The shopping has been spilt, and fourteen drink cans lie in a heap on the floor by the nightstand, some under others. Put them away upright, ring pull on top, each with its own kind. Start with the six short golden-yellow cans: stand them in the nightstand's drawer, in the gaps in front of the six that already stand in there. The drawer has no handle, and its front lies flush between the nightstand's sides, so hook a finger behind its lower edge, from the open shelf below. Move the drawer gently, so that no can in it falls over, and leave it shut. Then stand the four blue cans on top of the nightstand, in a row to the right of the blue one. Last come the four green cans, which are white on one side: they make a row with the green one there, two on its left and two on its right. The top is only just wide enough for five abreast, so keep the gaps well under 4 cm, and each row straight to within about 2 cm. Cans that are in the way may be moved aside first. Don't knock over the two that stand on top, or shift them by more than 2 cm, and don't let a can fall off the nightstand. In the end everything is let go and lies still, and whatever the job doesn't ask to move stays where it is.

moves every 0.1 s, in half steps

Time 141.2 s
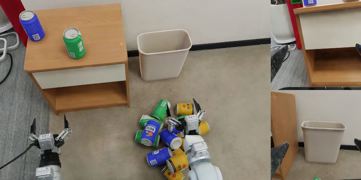C560 R542706361487510599598489514102e568694195 L423700341481504598598510519102e449695178

R503500494494500499500 L507516517502500500460
R504500487486498498500 L513530534506502499460
R507494481482498497500e563484496 L519544546507502497460e457518542
R509490479482498497500e579482501 L518550550507502497460e442516545
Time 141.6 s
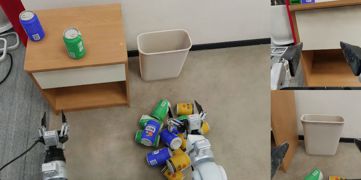C560 R544707358487521597598489516102e573693195 L425705348481499598598508519055e446698184

R500492478481496495500 L524552553506504499460
R500492478480496497500 L524554553506504499460
R506490479480498497500e553486509 L520552550506502499467e464514559
R509490479480498497500e560484516 L520552550506502499481e453512561
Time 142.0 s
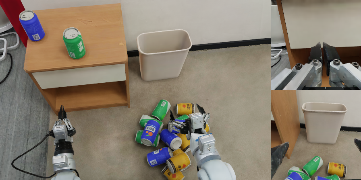C560 R545707354486536592598490519102e582690196 L429714358483494598598506518002e440701195

R504490478481496495500 L524552553506504499495
R506490479480498497500 L524554553506504499500
R509488481482498497500 L520552552506502499500e480508572
R507486483482498497500e622458559 L520552552504502499500e473504577
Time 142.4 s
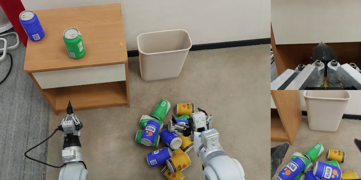C560 R546707349485550585597492522102e591687200 L433723368484488598599504516000e437703208

R507488483480498497500e691418596 L522552552506504499500
R505494481479494491500e681400609 L522550552506504499500
R501494480481494491500 L517548558504502499500
R503492480481494495500 L512538563e495492592
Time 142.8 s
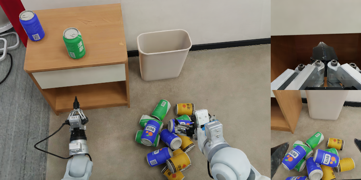C560 R548707344485564576597493525102e620672218 L437731378485484598599502515000e437703224

R503490480480496497500e576418579 L505524568502502500500e487488593
R509488485483496493500 L503512569
R505490485483496493500 L495504570
R507492483481498495500e542426564 L497496570
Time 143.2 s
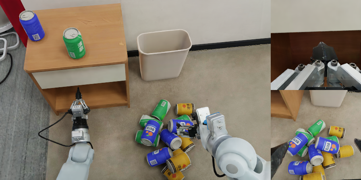C560 R549707339486575565596494528102e631658231 L437733392487483598599503514000e437701240

R505492493490498496500e533432548 L495496544
R505492495492498497500 L494496537e492482549
R500500486488498498500 L496500538e493480554
R503494492490498498500e518448535 L497492544
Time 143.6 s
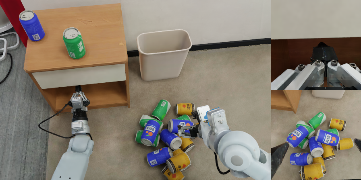C560 R549707337486580558596495529102e635650238 L435732400486483598599503514000e436698249

R503494496494498499500e520434536 L497496528
R507496495492498497500 L501494516
R506500489488498498500 L500488512
R509496493490500496500e509456530 L500482514
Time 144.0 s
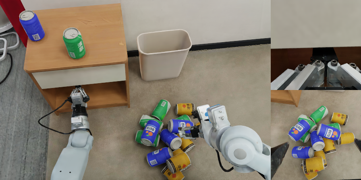C560 R550707334486584552595497531102e638641244 L435731404486483598599503514000e436696253

R508496499492500497500e509450530 L498484512
R507496497492500497500 L499486506e483494505
R505498495492500499500 L498486502e480496501
R505498495492500499500e503476517 L504482501
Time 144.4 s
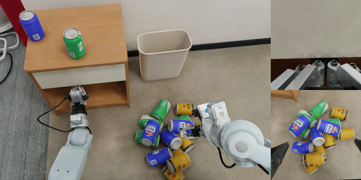C560 R551706333487588546595498531102e639636248 L434729405486485598599503514000e434696253

R507498493490500496500e503472519 L504476501
R506496499494500497500 L504476503
R503496505 L503476505506500499500
R504500503 L503476505506500499500
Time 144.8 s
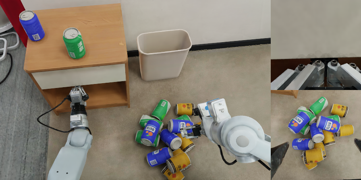C560 R551706332488589544595498531102e639632250 L434730404486485598599503514000e433696252

L503476505506500499500
L503476507
L503476507
L503476507
L503478507
L503480505
R499512496500508502492 L503482505
R498522489497518504492 L503486505
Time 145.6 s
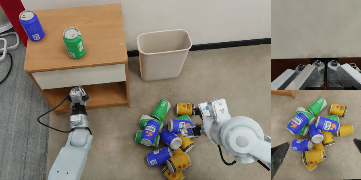C560 R552707332490589544596498527099e639634250 L434729404486485598599503515000e433696252

R493530481495520505493 L504488503
R489530480495520507500e493522507 L502488500
R491532480497522506500e494520509 L503486494
R492530485497522506500 L504486488
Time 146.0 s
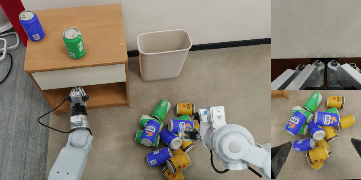C560 R551713329493590543599502511094e637640251 L435729403486485598599502515000e433696251

R489528482497520506500 L507486485506502501500
R492528485497520506500 L507486483506502501500e482500489
R491532480495522505500 L506486479506502501500e480500487
R493532483495522505500 L508486477
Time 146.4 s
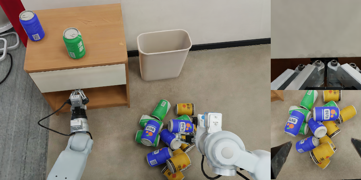C560 R550719327496590542600506495094e635648251 L435729399486483598599502515000e431697248

R493532483497522506500e487528504 L506486475506500501500
R495532483497522506500e489522504 L507486473506500501500
R495530483495522505500 L509486469508502501500
R494530487495522505500 L510486465508502501500
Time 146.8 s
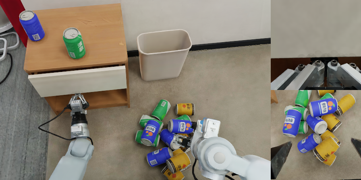C560 R549725324499591541597510479094e632654251 L436729393486480597599503515000e430698243

R494532485497522506500 L510486461506502501500
R495532483497522506500 L511486459506502499500
R495532481495522505500e487522504 L511486455508502501500
R495532483495522505500e487520508 L512486451508502501500
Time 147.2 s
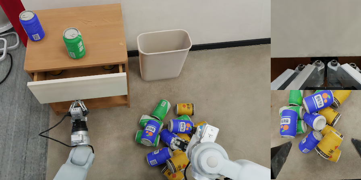C560 R548731321502592539592513463094e629661250 L437728385486477596599502515000e428700236

R496530485497522504500 L513488445
R494530485497522504500 L514488441
R495534483495522505500 L514488439
R495534483495522505500e487516504 L514488439
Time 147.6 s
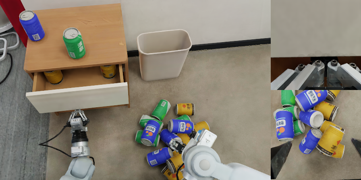C560 R548737318505593536584516449094e625666250 L438728373486476596599502515000e425701226

R497532483495522505500e490512509 L516488442
R496530485497522506500 L516488442
R496530487497522504500 L516488440
R495532481495522503500 L516488440
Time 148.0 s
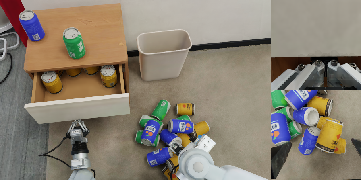C560 R547742315507594534574517436094e623669250 L439728362485476596599502515000e423700215

R495532481495522505500e487516504 L516488440
R495532481495522505500e489512502 L518488440
R496528487497520504500 L517488444
R496524489497518504500 L516488450
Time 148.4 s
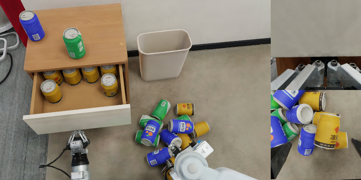C560 R546748313509595531563518425094e620673250 L441728351485477596599502516000e422699207

R498522488497514504500 L515488460
R498522488497516504500 L514488478
R496520489497516504500 L511488492
R498518489497514504500 L511488498
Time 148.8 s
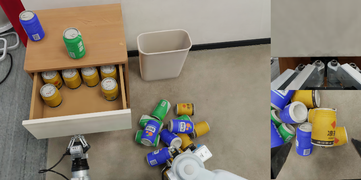C560 R545752310510596528555519418094e618676248 L441728347485477596599502516000e421699203

R499510494498508502500 L511488498
R499510496498508502500 L511488498
R499512496500510502500e484522477 L510488500e510502491
R499514494500512502500e481524468 L510488500e510502491
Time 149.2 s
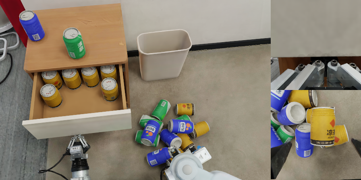C560 R545754310510596527549519415094e616678246 L441728347485477596599502515000e422699203

R498516488497512504500 L510488500
R499510494498508502500 L510488500
R500504498 L510488500
Re492508487 L510488500
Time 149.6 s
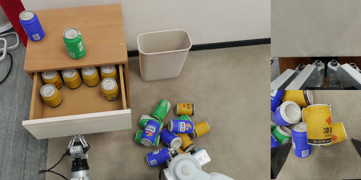C560 R545756309510596526546518413094e614680244 L441728347485477596599502516000e422699202

Re494508487 L510488500
L510488500
L510488500
L510488500
L510488500
L510488500
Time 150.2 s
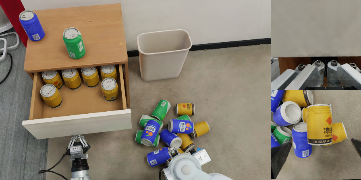C560 R545756308510596526545518413094e614681242 L441728347485477596599502516000e422699202

R501518504500500502494 L510508500494502501500
R504536511499500504494 L510528500484502499500
R508548511497500504495 L512542490480504499500
R510546512e485514477 L508554473480504499500
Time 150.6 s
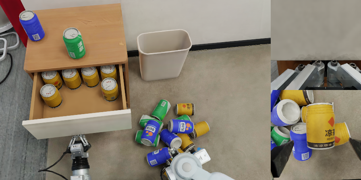C560 R545762311508596525545519413089e613682241 L442729348486482597599500514000e421698200

R508546511e482518477 L511552445484506501500
R506546511498502502500 L511550423485508504500
R508544511 L510546416487510504500e489476431
R508538511 L510544427488508502500e496478439
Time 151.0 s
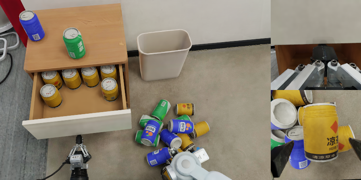C560 R546771313507597524545518413089e610685238 L445730337492484598600501508000e418695192

R505530507 L502544439488504502500
R501524506 L502542450487504504500
R499520506e487510490 L501542456487504504500
R499516504e489510490 L503542460489504502500
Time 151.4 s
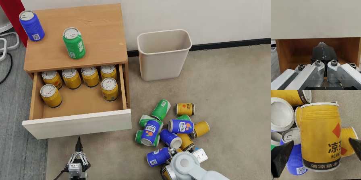C560 R547776314507597524545518412089e608686237 L445730330494484599600501506000e417692187

R501512504 L502542464489502502500e507490471
R503510505 L502544466487502504500e509492471
R501510504 L499544467488502502500
R501510504 L499542469488502502500
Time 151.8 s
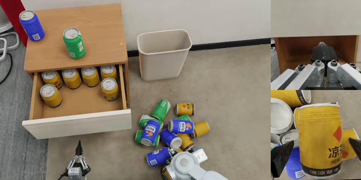C560 R547778315508597524545518412089e607687237 L446731326496485599600501504000e418691184

R499508504 L498542473489500504500
R499506504500500500460 L500542478489500504500
R497506504500500502460 L497542483488500502500
R497502504502498502460 L497542483488500502500
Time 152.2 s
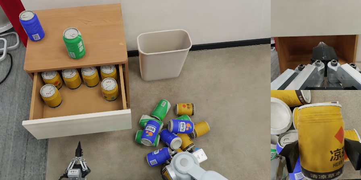C560 R547779315507597524545518412065e607687237 L446730325496485599600501504000e417691183

R500502502500500500460 L499542484489500502500e509496485
R502500500500500500460 L499542484489500504500e510498486
R502500500500500500460 L498530488491500503500
L497516493
